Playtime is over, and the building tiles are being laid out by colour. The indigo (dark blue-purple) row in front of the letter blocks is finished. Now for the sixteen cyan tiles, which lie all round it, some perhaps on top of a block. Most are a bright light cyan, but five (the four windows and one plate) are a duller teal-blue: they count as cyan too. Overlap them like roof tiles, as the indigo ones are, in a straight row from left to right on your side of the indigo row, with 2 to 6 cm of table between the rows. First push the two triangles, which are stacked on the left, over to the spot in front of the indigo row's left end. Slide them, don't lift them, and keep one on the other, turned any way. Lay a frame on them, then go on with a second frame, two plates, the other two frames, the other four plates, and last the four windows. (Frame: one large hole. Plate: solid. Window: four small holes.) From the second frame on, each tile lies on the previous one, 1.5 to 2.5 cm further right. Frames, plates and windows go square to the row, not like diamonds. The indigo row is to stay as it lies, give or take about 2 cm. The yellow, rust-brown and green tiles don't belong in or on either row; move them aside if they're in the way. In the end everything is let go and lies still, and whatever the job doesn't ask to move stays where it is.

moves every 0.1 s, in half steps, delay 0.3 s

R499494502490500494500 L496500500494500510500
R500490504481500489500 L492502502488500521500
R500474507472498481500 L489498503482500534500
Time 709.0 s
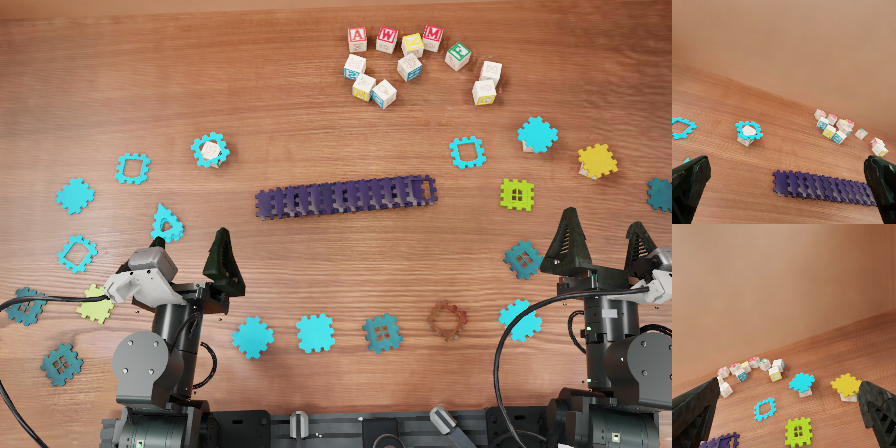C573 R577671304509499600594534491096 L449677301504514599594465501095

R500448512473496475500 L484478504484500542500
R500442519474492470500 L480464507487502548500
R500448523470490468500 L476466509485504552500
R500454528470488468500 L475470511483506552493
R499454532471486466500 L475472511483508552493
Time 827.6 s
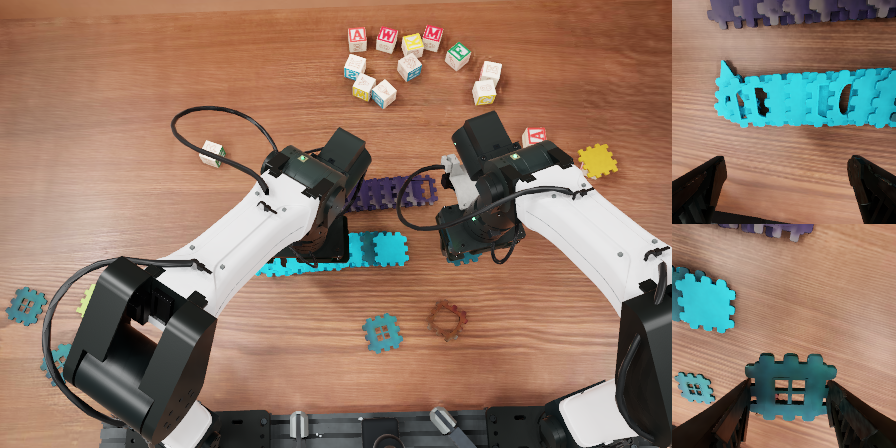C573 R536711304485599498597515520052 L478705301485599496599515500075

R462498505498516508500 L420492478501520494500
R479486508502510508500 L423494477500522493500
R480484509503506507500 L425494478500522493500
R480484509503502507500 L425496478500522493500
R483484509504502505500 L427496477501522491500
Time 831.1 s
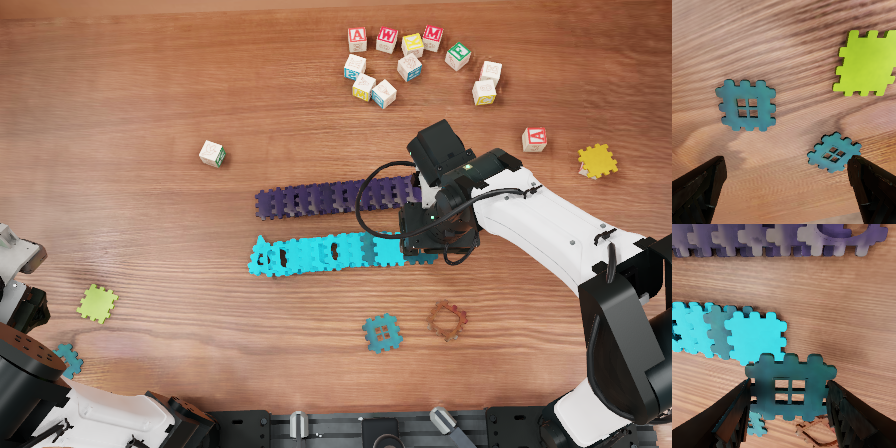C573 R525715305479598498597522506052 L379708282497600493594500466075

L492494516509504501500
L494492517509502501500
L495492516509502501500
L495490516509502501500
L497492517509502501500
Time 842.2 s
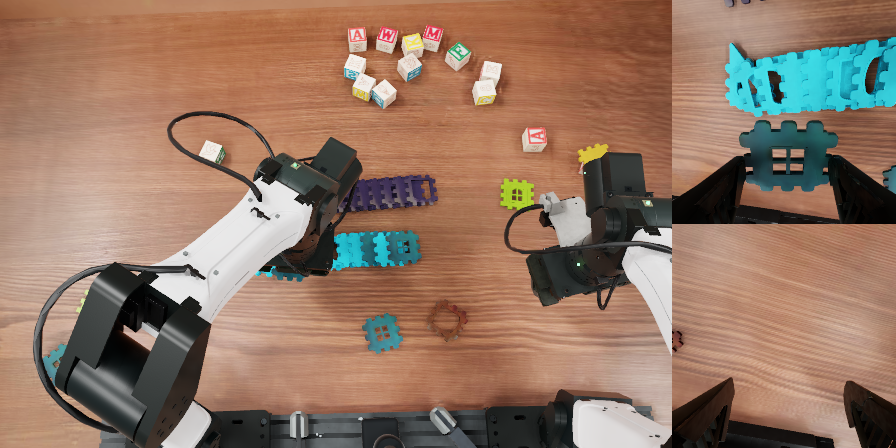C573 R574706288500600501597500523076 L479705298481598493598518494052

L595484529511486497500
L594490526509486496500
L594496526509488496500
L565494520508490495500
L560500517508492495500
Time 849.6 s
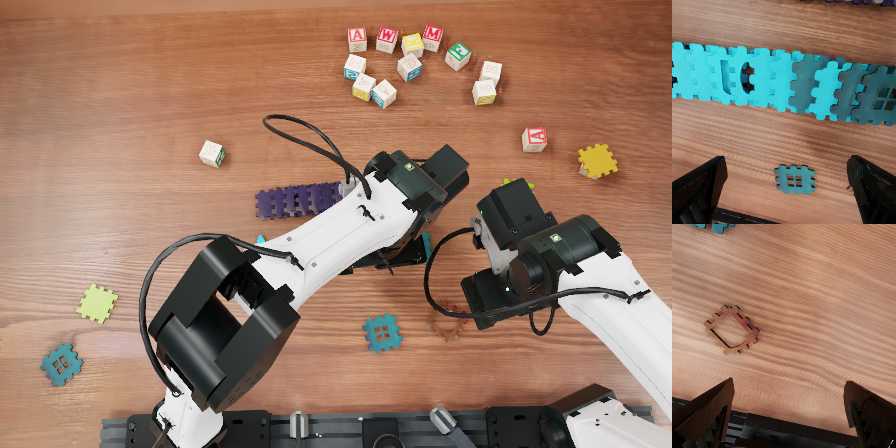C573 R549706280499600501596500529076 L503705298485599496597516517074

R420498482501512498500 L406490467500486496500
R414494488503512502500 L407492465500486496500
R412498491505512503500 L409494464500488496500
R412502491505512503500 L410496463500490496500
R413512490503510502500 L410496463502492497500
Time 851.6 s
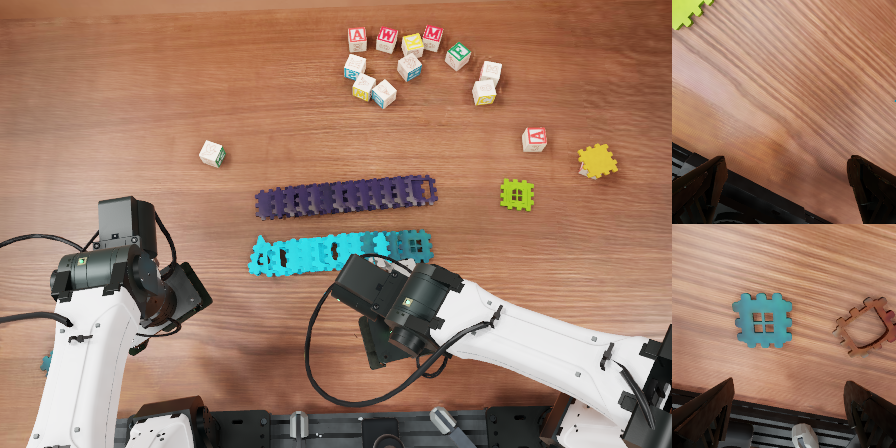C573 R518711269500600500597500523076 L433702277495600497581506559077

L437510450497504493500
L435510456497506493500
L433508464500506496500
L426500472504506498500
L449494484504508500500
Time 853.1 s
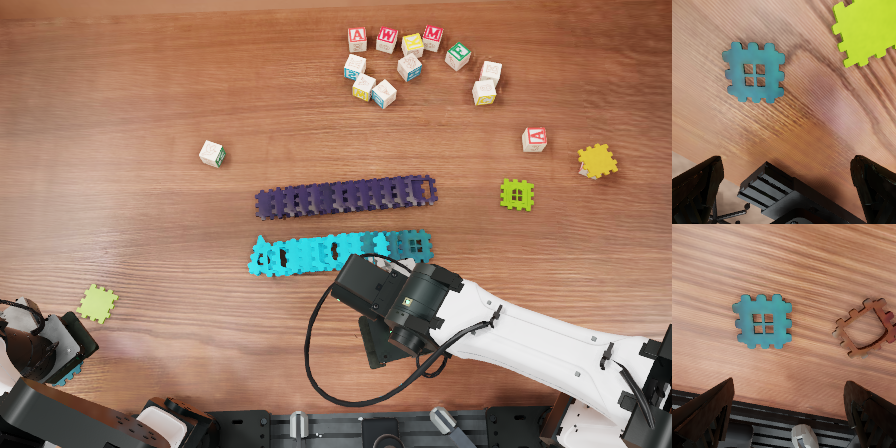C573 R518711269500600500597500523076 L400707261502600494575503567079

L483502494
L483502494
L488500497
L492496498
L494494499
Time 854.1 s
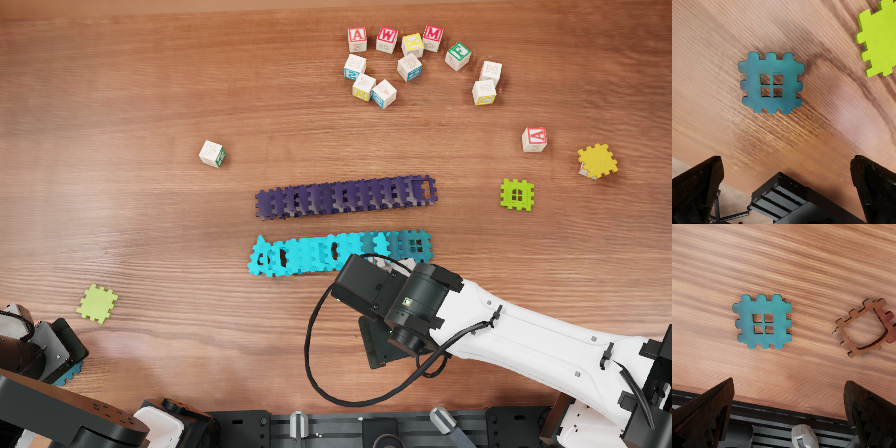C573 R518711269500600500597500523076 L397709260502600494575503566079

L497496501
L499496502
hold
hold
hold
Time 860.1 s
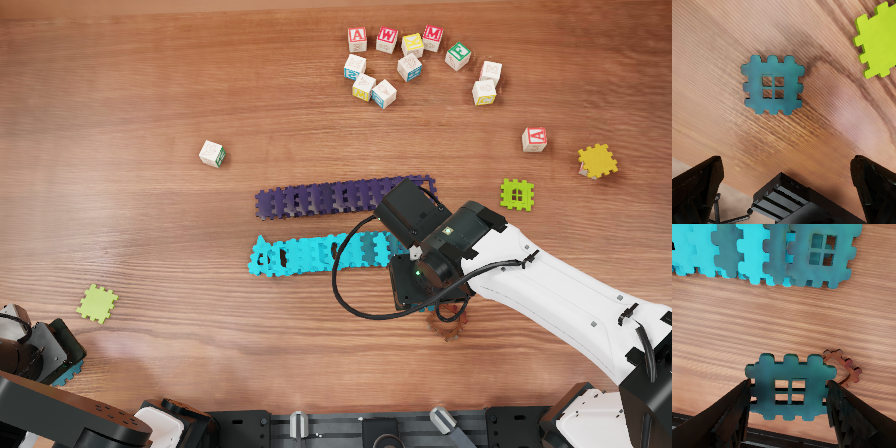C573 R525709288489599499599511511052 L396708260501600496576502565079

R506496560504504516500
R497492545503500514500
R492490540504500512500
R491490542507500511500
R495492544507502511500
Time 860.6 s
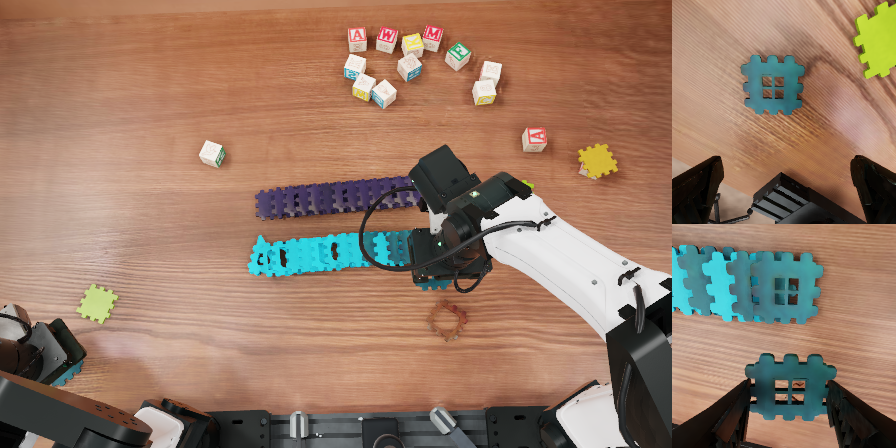C573 R529713295485599496598516508052 L396708260501600496576502565079

R495490539507502511500
R495490536505500510500
R493490535507500509500
R495490536507500509500
R493488538508502510500
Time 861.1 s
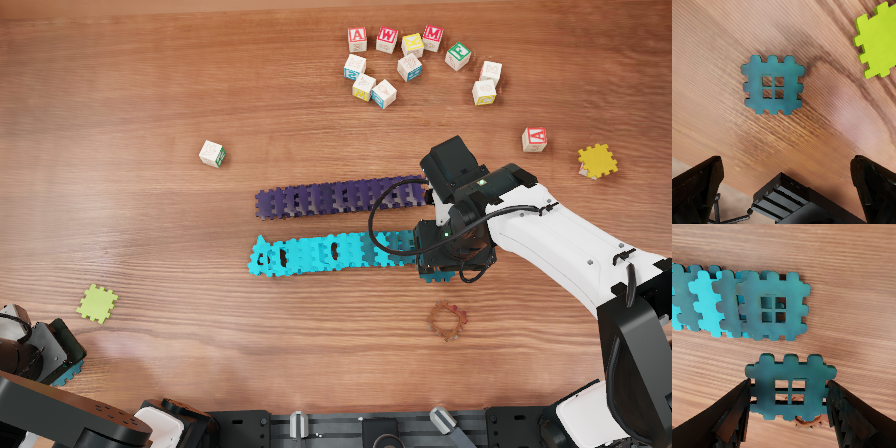C573 R531715298483598495598518507052 L396708260501600496576502565079

R490486536508502510500
R489482531508502510500
R486480527507502509500
R486480527507502509500
R486480527508502507500
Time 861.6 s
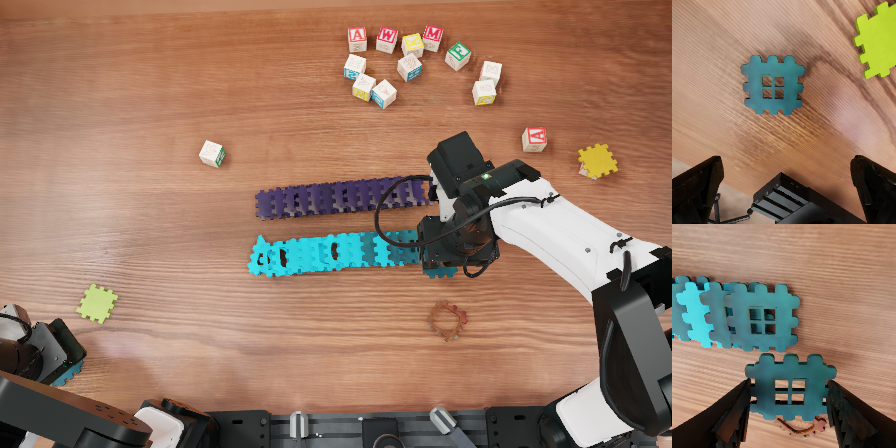C573 R532717300482598495598518507052 L396708260501600496576502565079

R488480528508502507500
R489484522506502506500
R495490513
R497494505
R498498503
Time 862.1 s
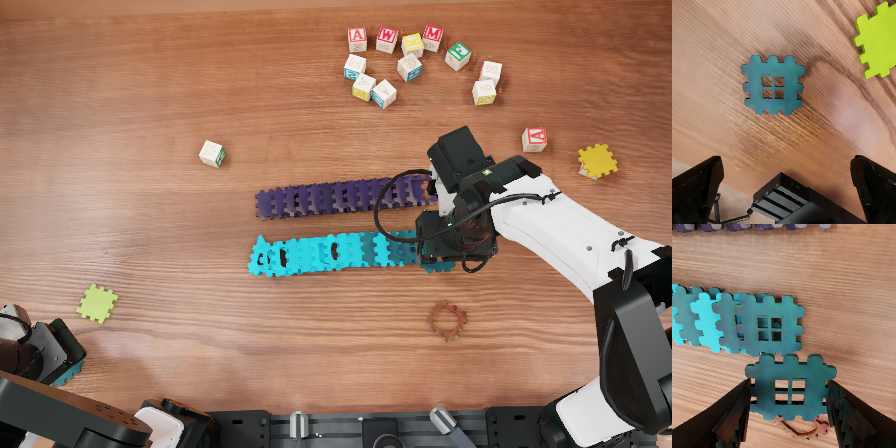C573 R531715302480598497598520507052 L396708260501600496576502565079

hold
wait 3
R498510511 L487524506
R498520520 L476544509
R498528522 L479558508
R501524510 L497546501496502491500
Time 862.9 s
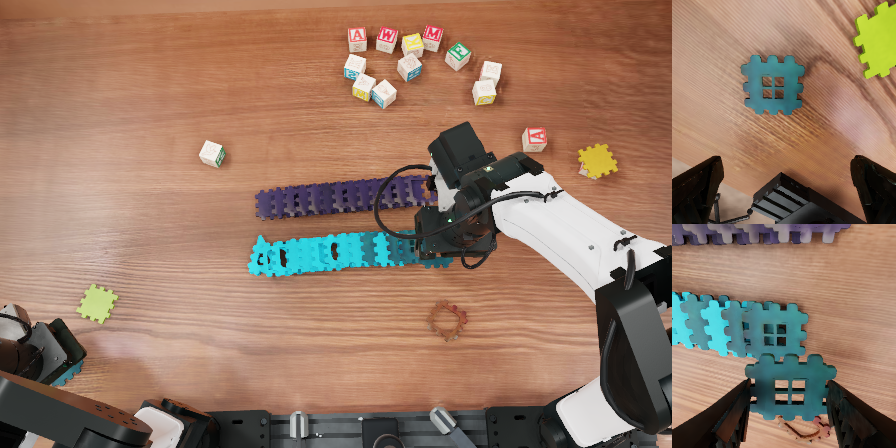C573 R530715303478598498597522507052 L395708260500600496576503565079

R501522505 L504540498495502492500
R500520507 L503538499497502493500
R501522505 L504542498495502492500
R502522504 L509542496496502491500
R502516501 L510534495496502491500
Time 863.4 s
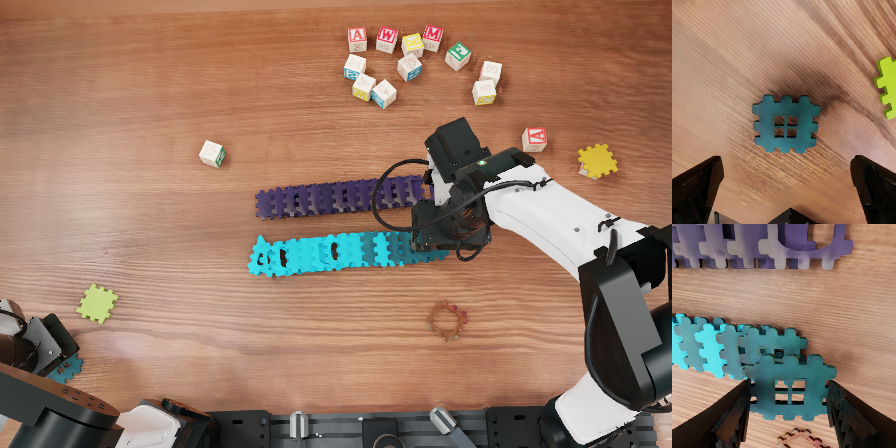C573 R530719308478598499597522506052 L389715263497600498575504566079

R503514499 L513530494495500492500
R501512498 L512530496495502492500
R501514498 L510532495495502492500
R502512497 L512528491496500491500
R503510495 L514526492496500491500
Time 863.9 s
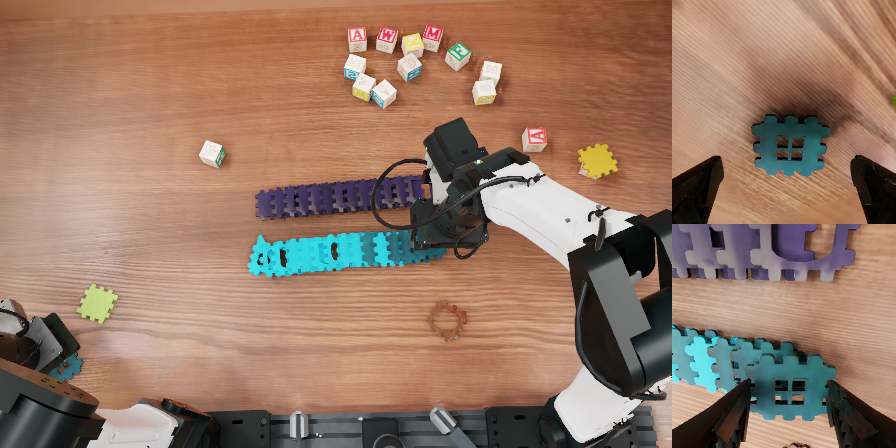C573 R530721309478598499597522506052 L388719264497600497575504566079

R503508495 L513524494497502493500
R503508495 L513524494497502493500
R503506495 L516520493497502493500
R502504497 L517518491495502492500
R502504497 L517518491495502492500
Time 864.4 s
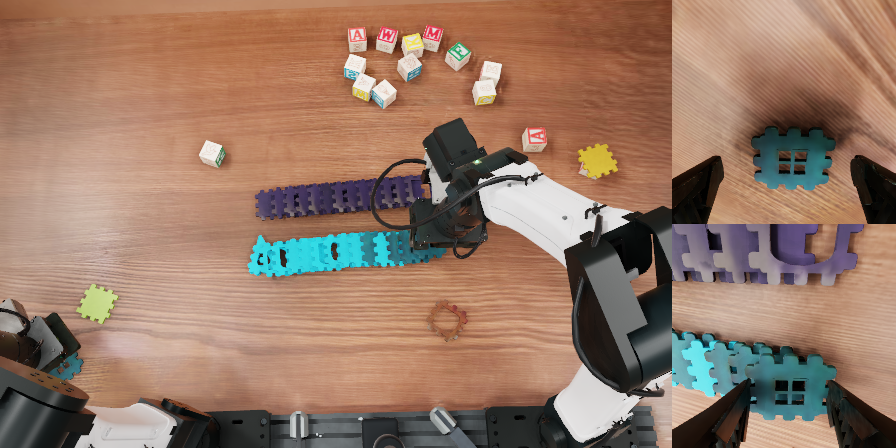C573 R530722309478598499597522507052 L387721264497600497575504566079

R502504497 L517518491495500492500
R502502497 L517518491496500491500
R502502497 L513514494497500493500
R502502497 L507506497
R500502496 L504502498
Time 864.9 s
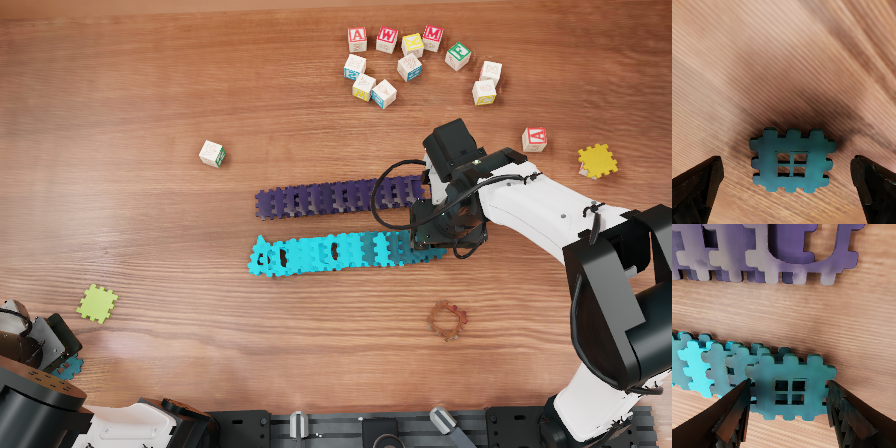C573 R530723309478598499597522507052 L387723264498600497575503566079

R500502496
R500502496
R500502496
R500502496
R500502496
R502502497
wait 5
R500500500500500500519 L503502499500502500469
R500500500500500500519 L503502499500500500469
R500500500500500500510 L501502498500500500484
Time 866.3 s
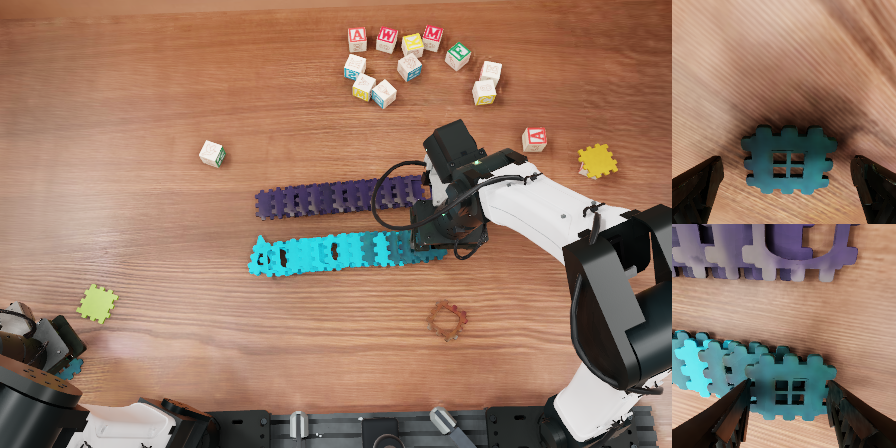C573 R530723308479598498597521507052 L388724264500600496576503565079

L500500500
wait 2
R496482507506500501506 L491484504503500507506
R495466513513500505506 L481466508508500514500
R500440507511500504500 L491440504508502514500
R506416501511500504500 L499414502506502513500
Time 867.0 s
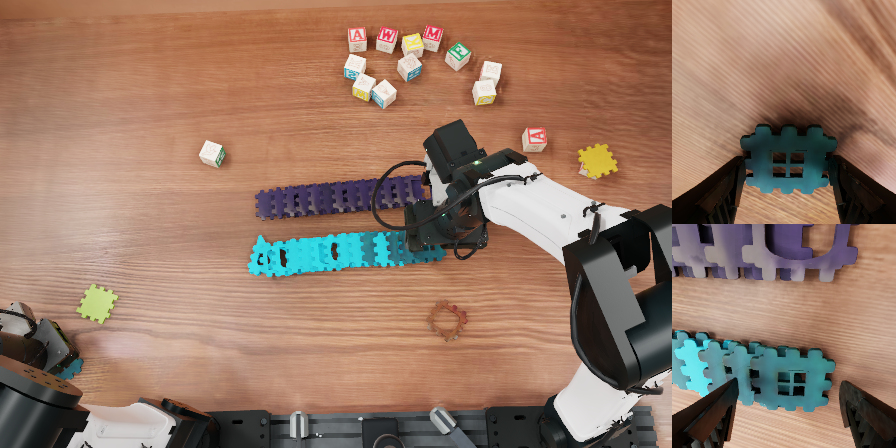C573 R530723308479598498597521507071 L389724264500600496576502565052

R522408499511500502500 L509404501504502512500
R532410505512500500500 L509404508505504515500
R548426510512500496500 L516414519506504517500
R559438514513500494500 L524422531508506519500
R571454517514498492500 L538444537506506517500
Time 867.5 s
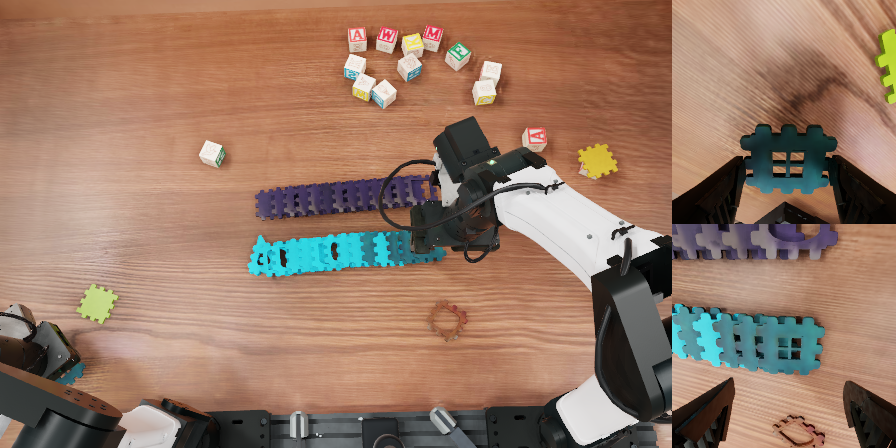C573 R533715305479598498598521506075 L394714261501600496576502565052

R577464516513498489500 L551462535505504515500
R581472509512496488500 L566478530503502511500
R583480501508496486500 L571486526500502507500
R585484495507494485500 L570488528502500508500
R587486491505494484500 L570488528502498508500
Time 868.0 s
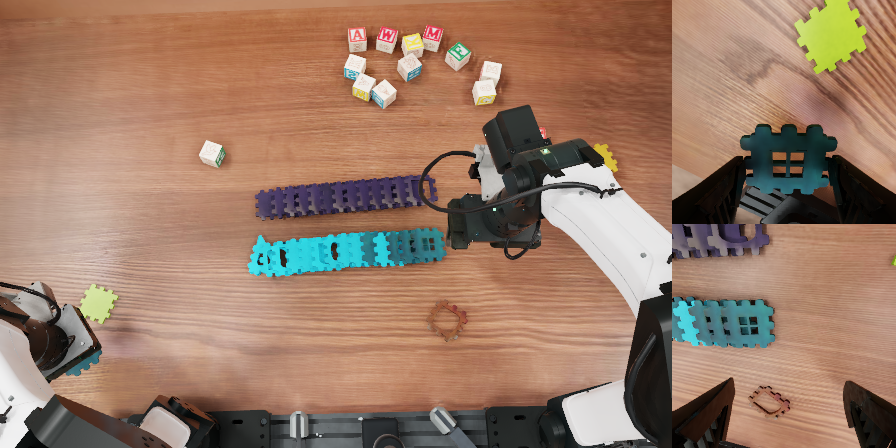C573 R547708305482598500598518503075 L407705267495600498583505556052

R587486491503494483500 L570488528502498508500
R587486491503494483500 L569488529502496508500
R587486491503494483505 L569488529502496508500
R588486490503494483505 L570488528504494509500
R587486487503494483500 L570490528505494508500
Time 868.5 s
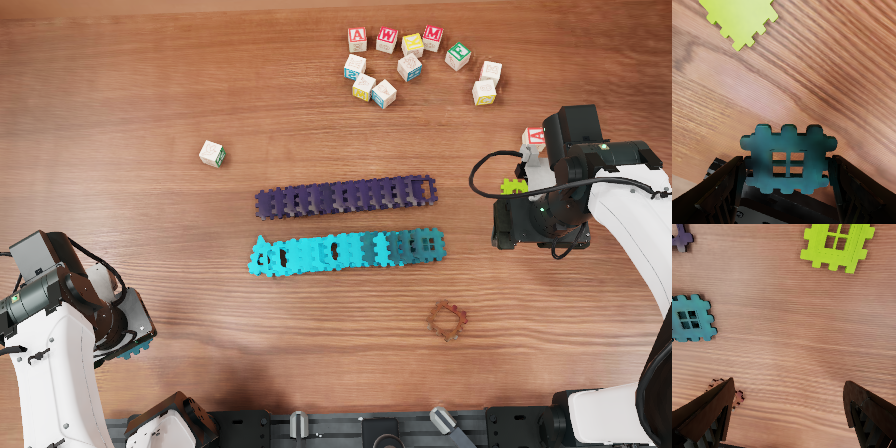C573 R564708304489599500599511501075 L425704273493600496588508546052

R587486487503494483500 L571490529505492508500
R585486486502494485500 L570490531503492507500
R585486486503492488500 L573488534503494507500
R559486491502492489500 L572482543508494507500
R531486495502492492500 L576476552511494504500
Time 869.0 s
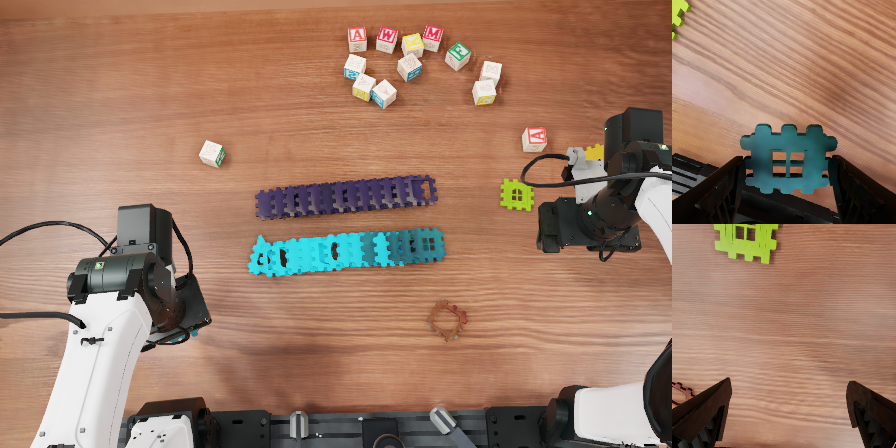C573 R582708302496600500600504499079 L442705276490599494592511538052

R512486500501492494500 L576474555512496503500
R508486502503494495500 L579476555512496503500
R508486502 L584476555511498502500
R506486501 L585478553511500502500
R506486501 L586478554512500500500
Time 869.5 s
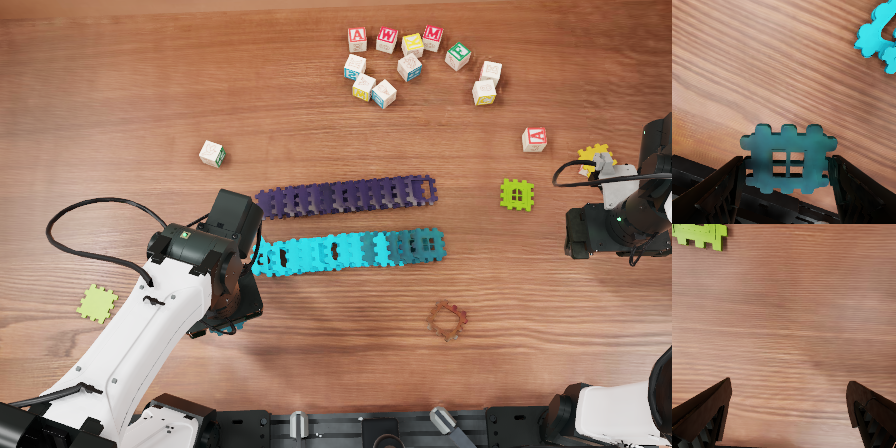C573 R588708301498600500600502502079 L457706281486599491594516531052

R507486504 L589480554510502499500
R506490506 L592480553510502499500
R503492507 L593480551510504499500
R503494507 L591478547508504498500
R501494505 L592478546508504498500
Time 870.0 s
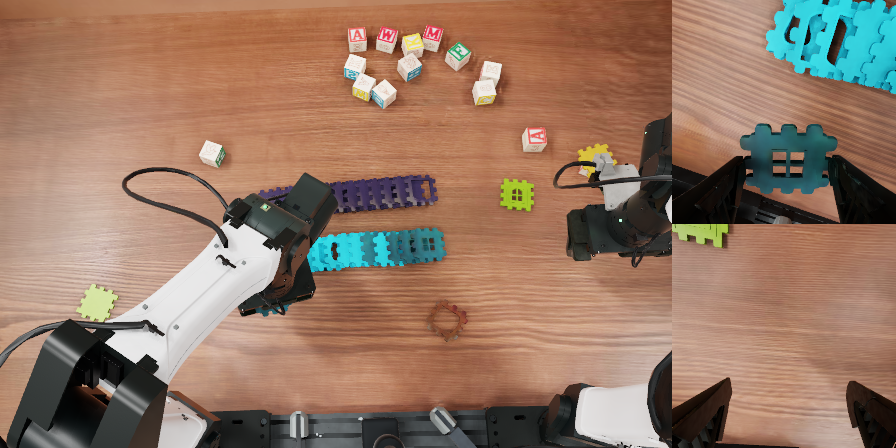C573 R589707300500600500600500503079 L474706288483598491595518525052

R501496505 L593480547507504497500
R501498503 L596482546507506497500
L597482544507506497500
L598482543507508497500
L598482543506508494500
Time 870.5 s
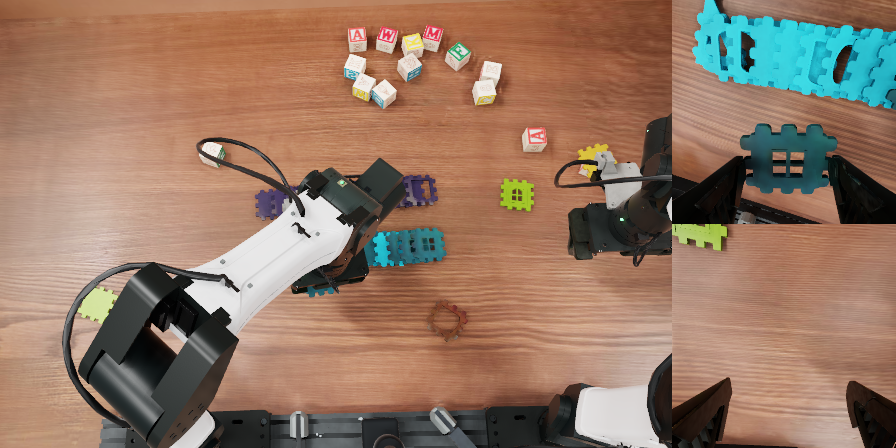C573 R589706301500600501600500503079 L491706294481598492596521518052

L596482541506508494500
L596488541505506496500
L598496538505506496500
L570496528506502494500
L561500523506502494500
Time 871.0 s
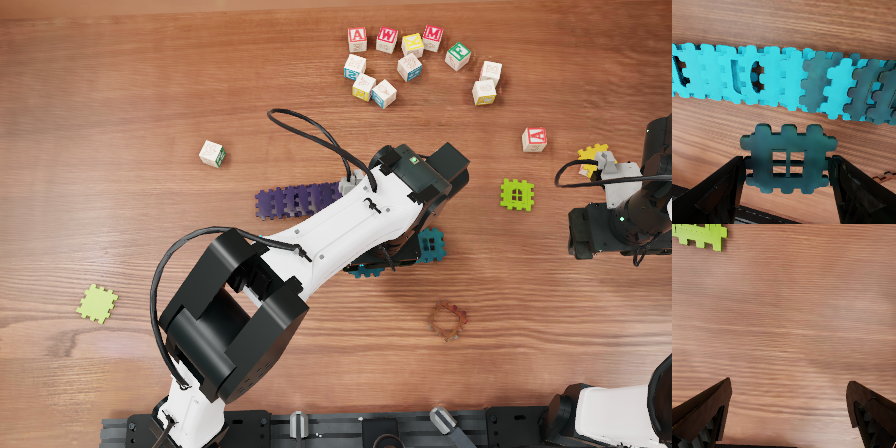C573 R589706301500600501600500503079 L508706300478597492597522510052

L558500523506500494500
L563504526506500494500
L546500516505500496500
L540498515505498496500
L537496515506498494500
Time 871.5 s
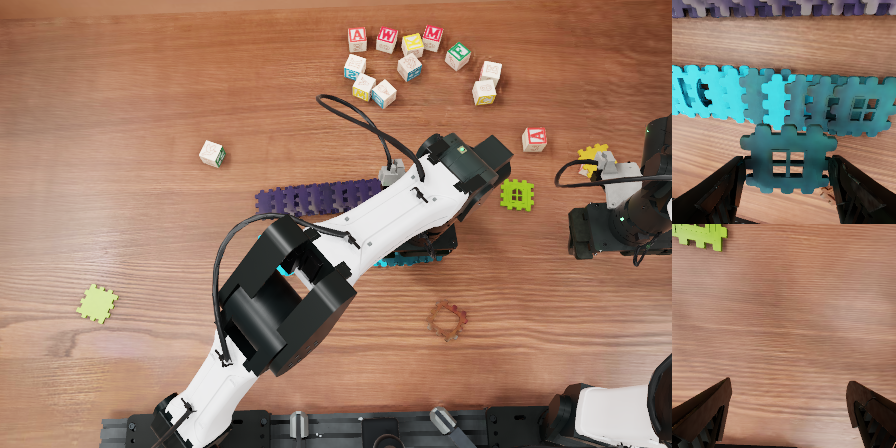C573 R589706301500600501600500503079 L519709304478597493597523507052

L539498516507498492500
L536500514504498493500
L536498514504498493500
L534496513504498493500
L533496511505498496500
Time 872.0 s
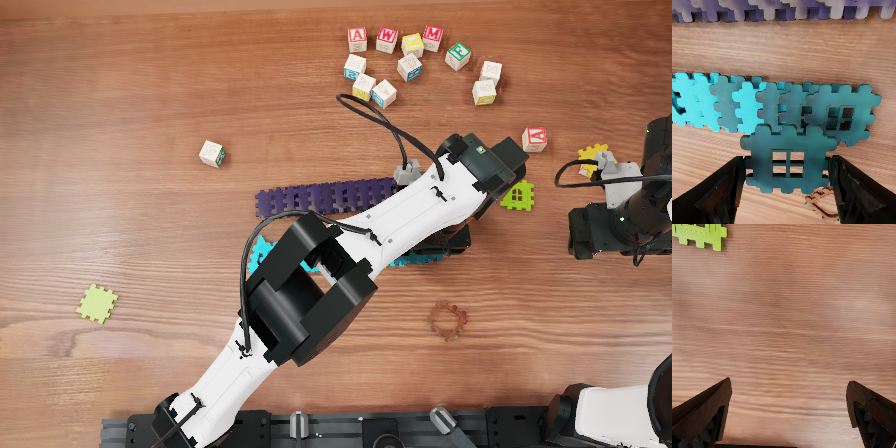C573 R589706301500600501600500503079 L523712306477597493597523506052

L534496509506498494500
L530494509506498494500
L523488509506498494500
L522486511506496494500
L522486511506496494500
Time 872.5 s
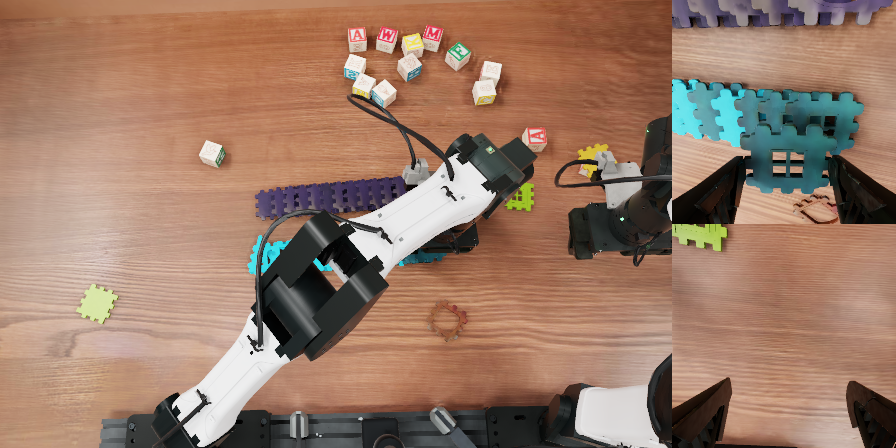C573 R589706301500600501600500503079 L526715306477597493597523505052

L520486510504496493500
L518486509504498493500
L515488507
L510492503
L506496501
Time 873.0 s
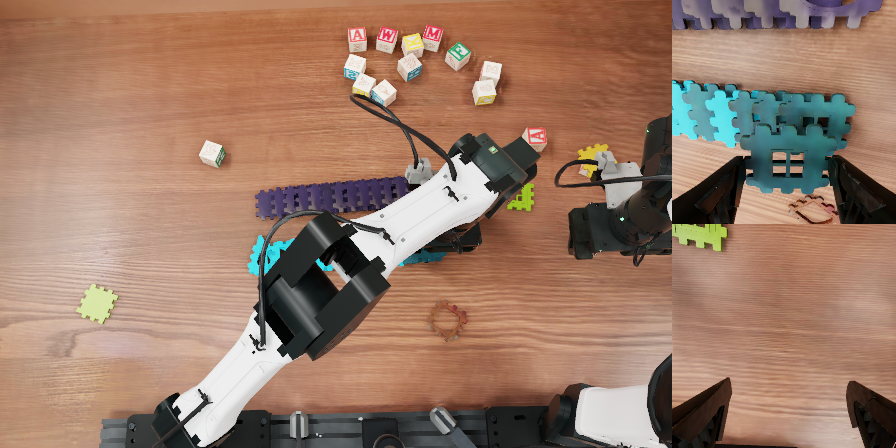C573 R589706301500600501600500503079 L528714307479598494597522507052

hold
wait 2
L514510504
L525520505
L529528506
L520524502
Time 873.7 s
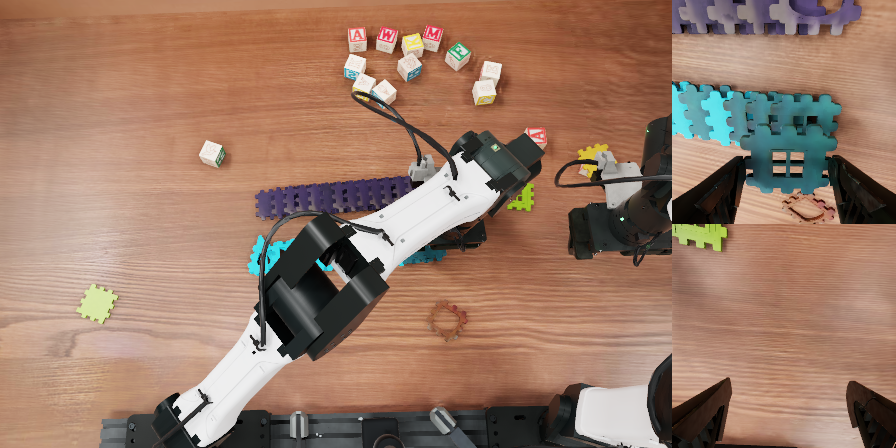C573 R589706301500600501600500503079 L529713308481598495598520507052

L512520503
L510516503
L510516503
L510518503
L508518502
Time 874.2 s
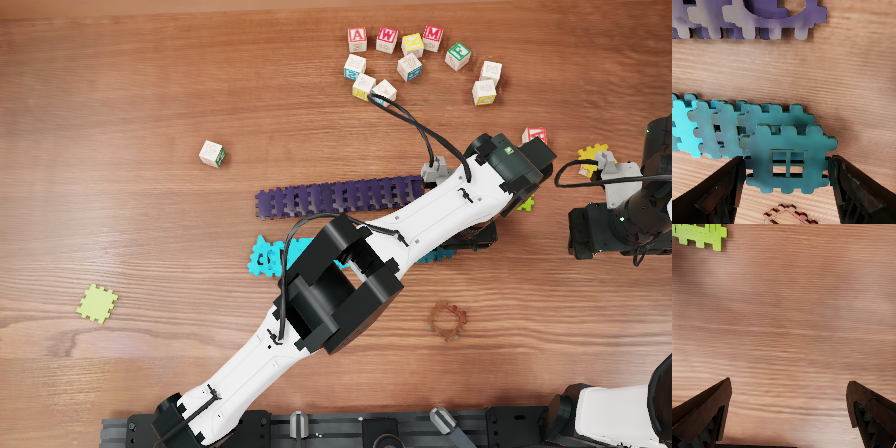C573 R589706301500600501600500503079 L534717309481598495598520507052

L504518500
L503516499
L502512501
L502508501
L502506501
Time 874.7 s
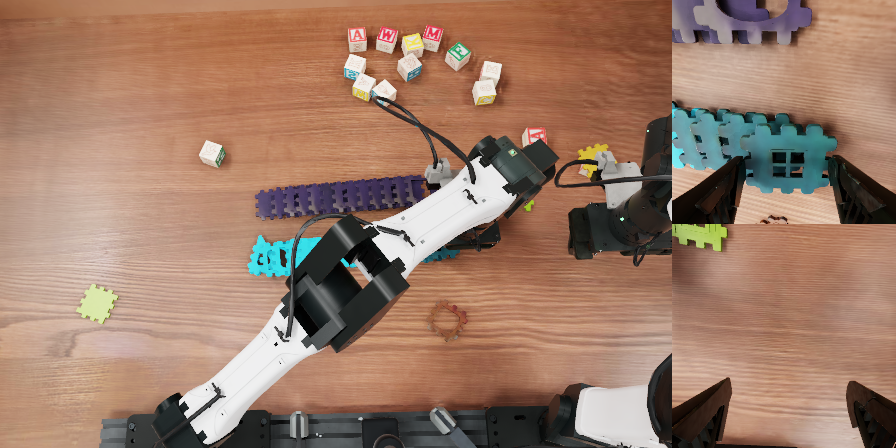C573 R589706301500600501600500503079 L535720309480598495598520507052

L502504501
L502504501
hold
hold
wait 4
L498502499499500502518
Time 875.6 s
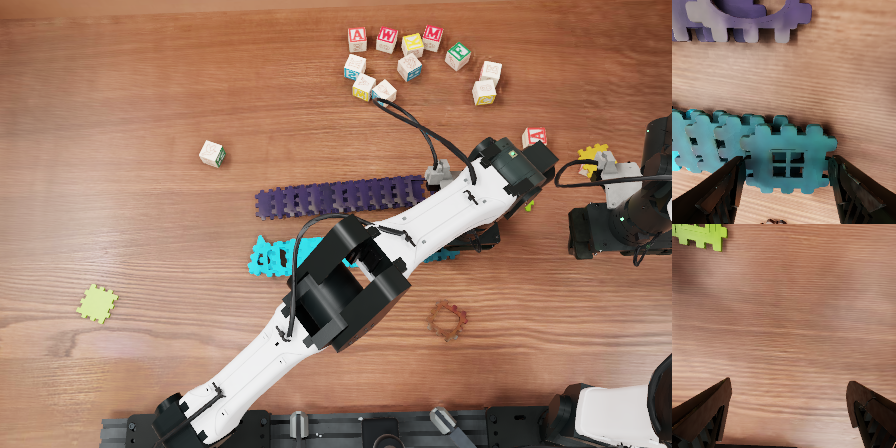C573 R589706301500600501600500503080 L536721309480598495598520507052

L498502499499500502518
L500500500500500500511
L503498502
L502496501
hold
L506480506504500498506
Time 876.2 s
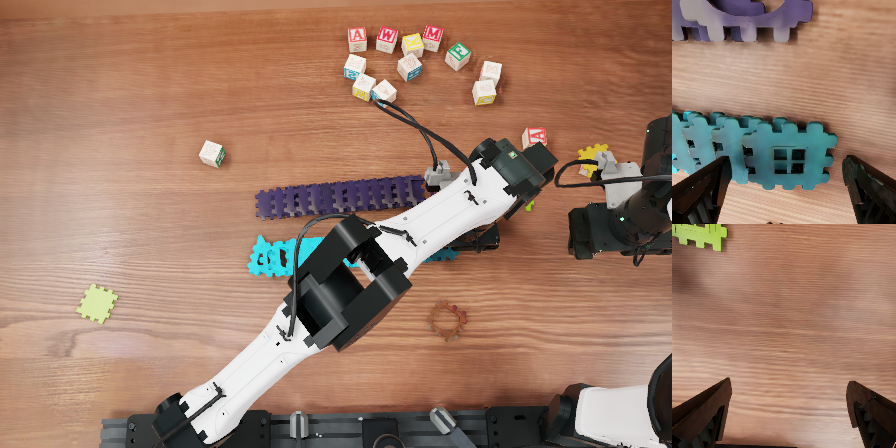C573 R589706301500600501600500503080 L536722309480598494598521507069

L509464508507500492506
L503436499504502489500
L495408490504504486500
L488376474502506480500
L485358463502508473500
L481368454501508475505
L479388445499510478505
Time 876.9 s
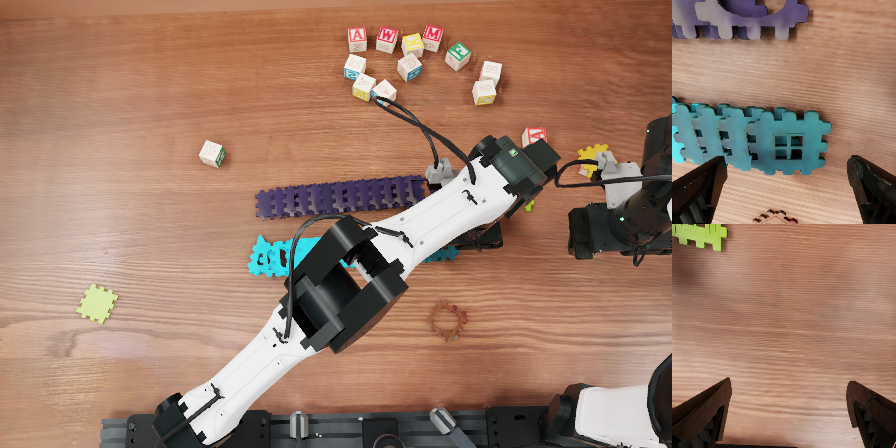C573 R589706301500600501600500503080 L536714308484599495598516507074

L485432458499508486500
L490464473498508492500
L492482486499506497500
L489488491
L489486491
